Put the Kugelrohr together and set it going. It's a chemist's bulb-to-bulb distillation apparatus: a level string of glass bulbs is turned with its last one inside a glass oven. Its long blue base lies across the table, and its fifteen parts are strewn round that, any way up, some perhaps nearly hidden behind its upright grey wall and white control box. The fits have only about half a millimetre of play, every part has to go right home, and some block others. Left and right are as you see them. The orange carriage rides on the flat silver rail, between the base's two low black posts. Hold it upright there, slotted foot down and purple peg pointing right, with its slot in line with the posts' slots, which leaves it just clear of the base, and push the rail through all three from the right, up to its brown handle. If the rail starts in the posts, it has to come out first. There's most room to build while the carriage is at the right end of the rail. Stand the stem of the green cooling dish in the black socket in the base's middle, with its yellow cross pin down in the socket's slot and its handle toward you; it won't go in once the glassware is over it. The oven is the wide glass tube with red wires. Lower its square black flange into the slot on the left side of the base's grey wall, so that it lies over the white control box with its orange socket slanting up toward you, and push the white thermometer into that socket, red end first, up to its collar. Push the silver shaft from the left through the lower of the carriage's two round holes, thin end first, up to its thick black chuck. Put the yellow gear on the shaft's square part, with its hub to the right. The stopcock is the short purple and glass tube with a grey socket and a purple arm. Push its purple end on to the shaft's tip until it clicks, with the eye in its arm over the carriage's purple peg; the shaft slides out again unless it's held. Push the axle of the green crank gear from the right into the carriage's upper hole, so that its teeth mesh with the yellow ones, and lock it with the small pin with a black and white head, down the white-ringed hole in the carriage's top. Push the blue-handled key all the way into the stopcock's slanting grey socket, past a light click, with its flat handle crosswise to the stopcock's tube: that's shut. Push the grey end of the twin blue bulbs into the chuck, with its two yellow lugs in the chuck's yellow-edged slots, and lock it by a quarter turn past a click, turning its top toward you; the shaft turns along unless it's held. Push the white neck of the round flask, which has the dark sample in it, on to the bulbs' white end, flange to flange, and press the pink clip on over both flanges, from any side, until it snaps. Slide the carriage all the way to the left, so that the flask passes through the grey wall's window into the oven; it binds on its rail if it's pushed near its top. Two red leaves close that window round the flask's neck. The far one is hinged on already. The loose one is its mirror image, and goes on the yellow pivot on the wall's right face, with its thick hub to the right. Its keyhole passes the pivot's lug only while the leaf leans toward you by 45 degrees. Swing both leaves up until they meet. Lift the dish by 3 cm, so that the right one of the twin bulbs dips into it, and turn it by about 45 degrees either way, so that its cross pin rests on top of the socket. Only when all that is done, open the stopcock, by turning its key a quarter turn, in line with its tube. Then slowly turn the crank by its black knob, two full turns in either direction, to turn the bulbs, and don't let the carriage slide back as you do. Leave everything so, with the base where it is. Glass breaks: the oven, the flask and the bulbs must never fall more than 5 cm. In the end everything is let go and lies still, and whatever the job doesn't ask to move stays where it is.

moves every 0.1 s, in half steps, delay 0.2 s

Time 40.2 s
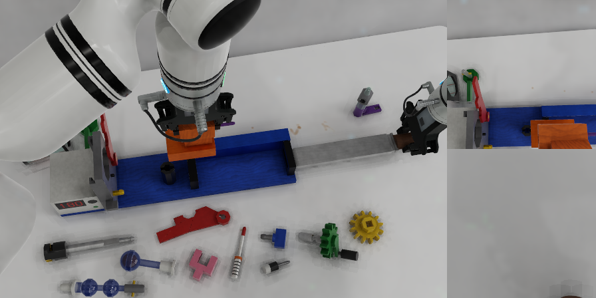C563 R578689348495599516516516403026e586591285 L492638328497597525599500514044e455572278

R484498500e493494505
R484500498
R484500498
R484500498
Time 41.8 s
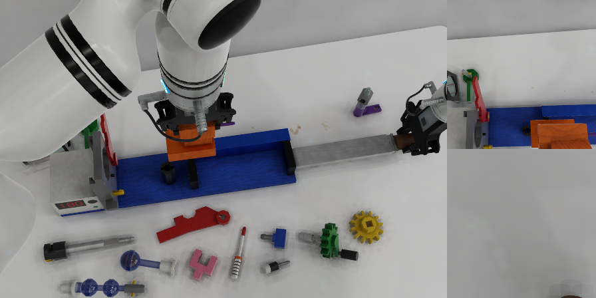C563 R578689348492599514517515403026e584589286 L492638328497597525599500514044e455572278

hold
R496500499497500504490
R494502499495500503490e471470520
R492502499495500503490
R492502501
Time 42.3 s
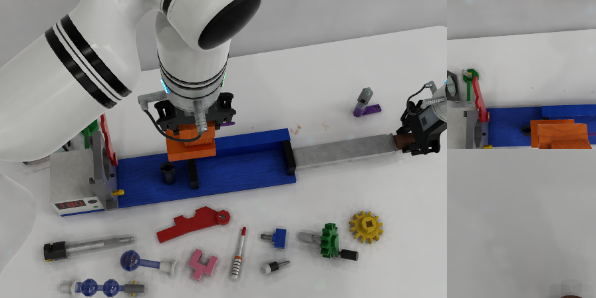C563 R578689348491599514517515403026e583587288 L492638328497597525599500514044e455572278

R492500499
R486500498
R480500497
R482500499
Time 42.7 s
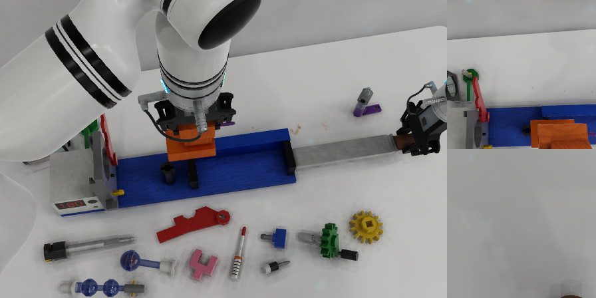C563 R578689348491599513517515402026e581585289 L492638328497597525599500514044e455572278

R476502496
R470502495495498505490
R470502495497498506490
R464502494497498506490
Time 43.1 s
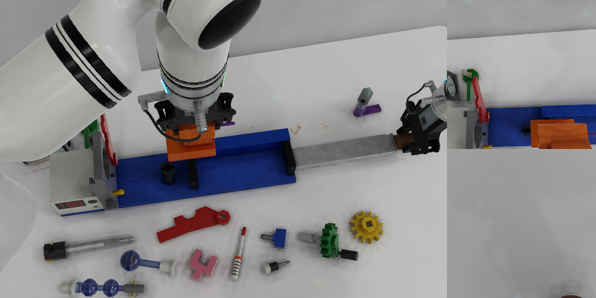C563 R578689348492599513517514402026e580585289 L492638328497597525599500514044e455572278

R459502494497498506490
R459504494497498508490
R500500500500500500490
hold
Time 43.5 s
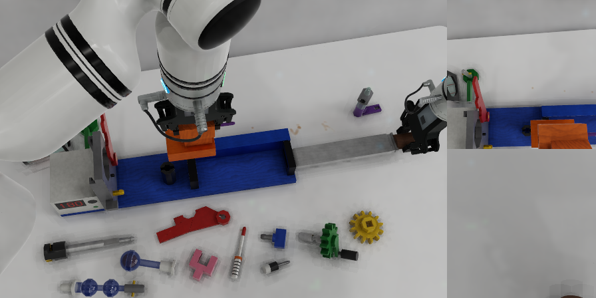C563 R578689348493599513517514402026e579584289 L492638328497597525599500514044e455572278

R494500499
R494500499
R492500499499500504490
R488500498497500506490
R486500498497498508490
R484500500496498510490
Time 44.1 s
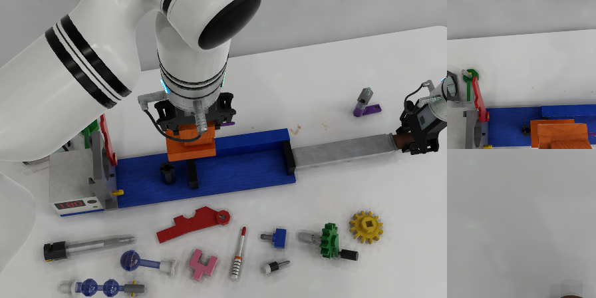C563 R578689348493599513517514402026e579585289 L492638328497597525599500514044e455572278

R484500500497500508490
R484500500495500505490
R484500500495498505490
R484500500495498505490
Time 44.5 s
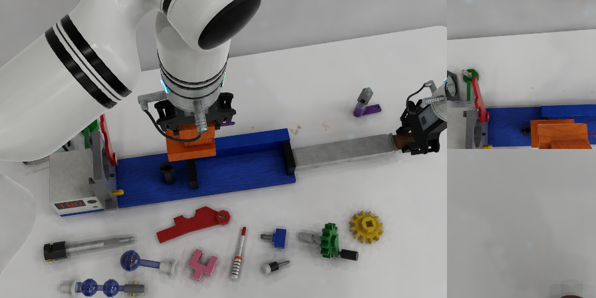C563 R578689348491599513517515402026e580585289 L492638328497597525599500514044e455572278

R484500500495498505490
R484500500495498505490
R484500500495498505490
R484500500495498505490
R484500500495498505490
R484500500495498505490
R488498498499500504490
R492498499
R496500499
R500500500
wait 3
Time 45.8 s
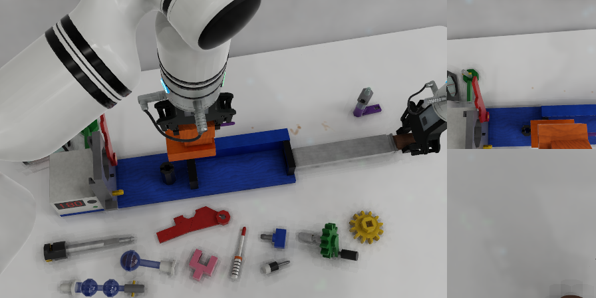C563 R578689348490599513516515402026e581585289 L492638328497597525599500514044e455572278

hold
hold
R496502497
R493504495
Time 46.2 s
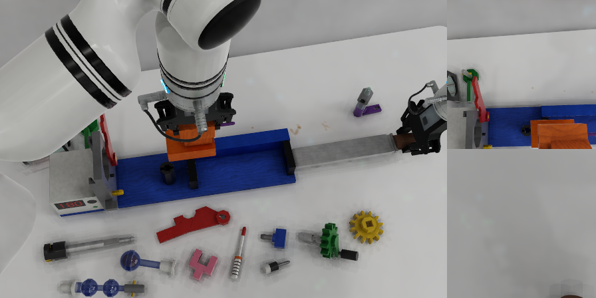C563 R578689348489599513516515402026e581585289 L492638328497597525599500514044e455572278

R495504495
R495504495
R489504494
R483504493
R483504493
R479502495
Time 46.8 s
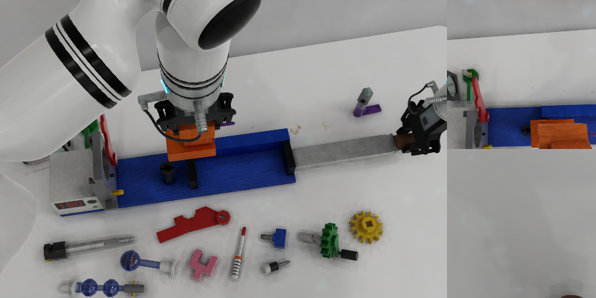C563 R578689348490599513516515402026e580584289 L492638328497597525599500514044e455572278

R473502494
R473502494
R467502491e457470514
R461502490e467480507
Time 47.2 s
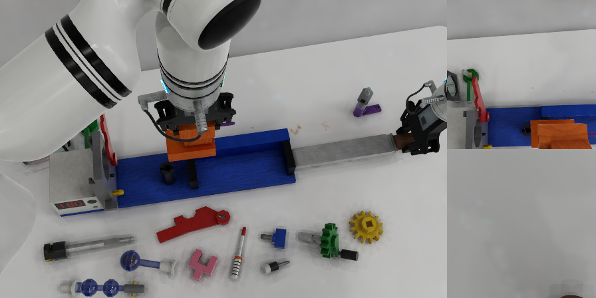C563 R578689348491599514516515402026e578583290 L492638328496597525599500514044e455572278

R459502490
R500500500500500500490
hold
R494500497
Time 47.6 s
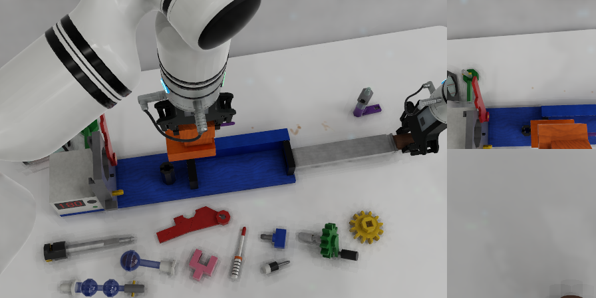C563 R578689348493599515516515403026e573579292 L492638328496597525599500514044e455572278

R494500497
R492500499
R488500498497498504490
R486500498495498507490e537534485
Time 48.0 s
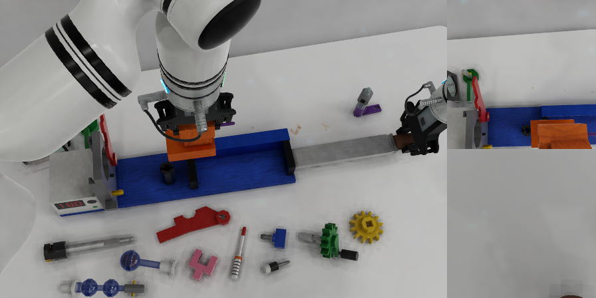C563 R578689348493599514516515403026e574579291 L492638328496597525599500514044e455572278

R485500496495498507490e537534484
R485502496495498505490
R486502496
R486502496
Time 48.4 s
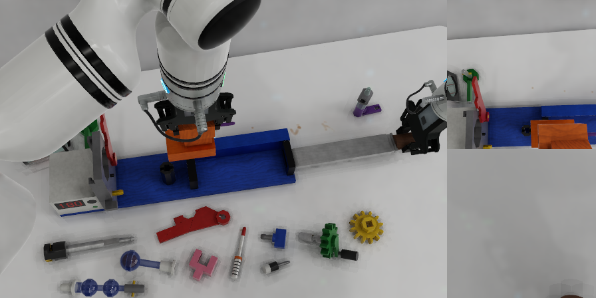C563 R578689348491599513516514402026e579583290 L492638328496597525599500514044e455572278

R486502496
R485500496
R486500496
R486502496
R486502498
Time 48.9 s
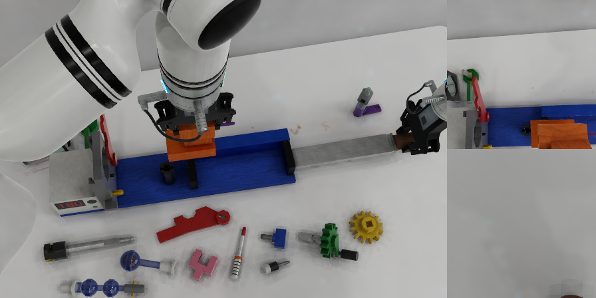C563 R578689348491599513516514402026e580584289 L492638328496597525599500514044e455572278

R486502498
R486502496
R490502496500498502490
R494502497
R498500498
R501500496
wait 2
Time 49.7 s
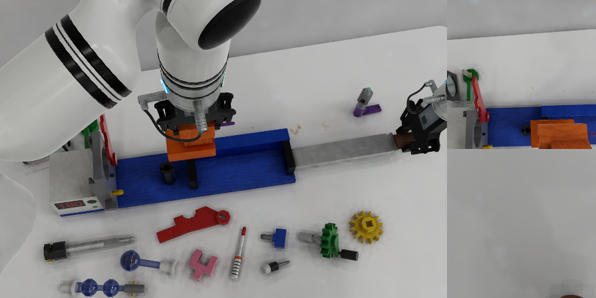C563 R578689348490599513517515403026e580584289 L492638328496597525599500514044e455572278

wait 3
R498502498496500501490
R496504497
R495502495499500504490
R495502495
R495502495
R494502497
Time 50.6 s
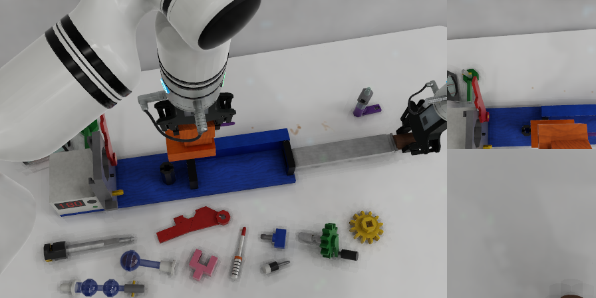C563 R578689348489598513516515403026e581584289 L492638328496597525599500514044e455572278

R496500497
R497500495
R495502495
R494502497
R494502497
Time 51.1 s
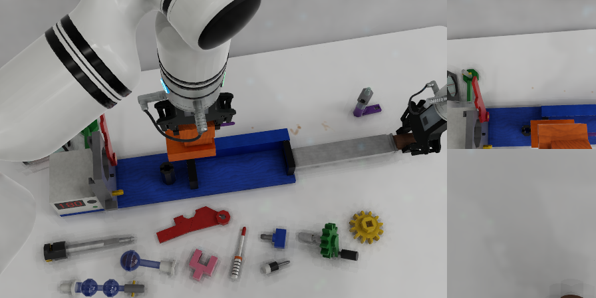C563 R578689348488598513516515403026e581585289 L492638328496597525599500514044e455572278

R493502495496500501490
R491500495493500503490
R491500495498500502490
R491500495
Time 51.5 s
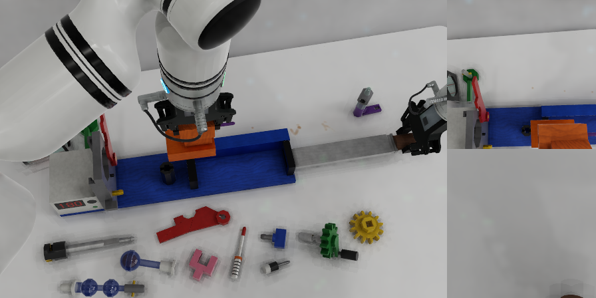C563 R578689347488598513516515402026e581585289 L492638328496597525599500514044e455572278

R490500496
R490500496
R490500496
R490500496
R490500496
R490500496
R490500496
R495500495
R495500495
R493500495
R493500495
R493502495
R493502495
R493500495
R493500495
R493502495
R493502495
R493504495495500503490
R493502495498500502490
R493502495
R493502495
R493502495
R493502495
R493502495
R493502495
R493502495
R493502495
R491502495497500504490
R489502494495500505490
R487500492497500504490
R489500494
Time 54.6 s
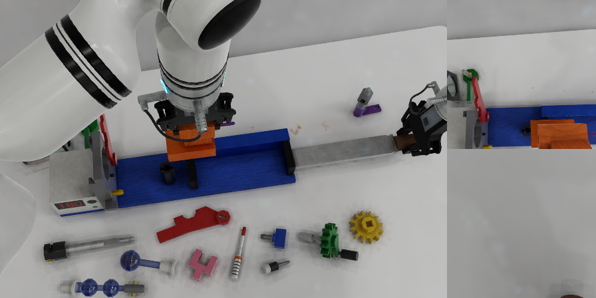C563 R578689347488598513516515402026e581584289 L492638328496597525599500514044e455572278

R489500494
R489500494
R489502494
R489502494
R489500494
R489500494
R489502494
R493502495493498503490
R491500493498500502490
R491500493
R491500493
R491500495
R491502495
R491502495
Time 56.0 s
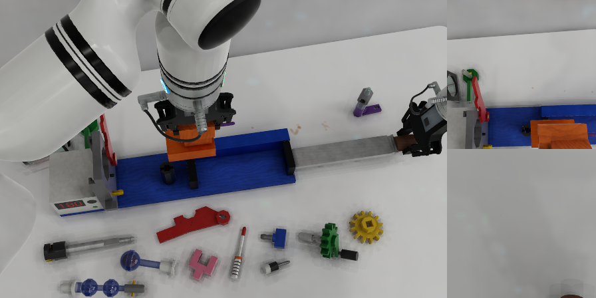C563 R578688347488598512516514402026e582584289 L492638328496597525599500514044e455572278

R491502495
R491502495
R491502495
R490502496495498503490
R491502495498498502490
R491502495
R491502495
R491502495
R491502495
R491502495
R491502495
R491502495
R491502495
R489500494495498505490
R489500492497498504490
R489502492
R489502492
R489502492
R489502492
R489502492
R489502492
R489502492
R489502492
R491502493495498503490
R489502492497500504490
R489502492
R489500492
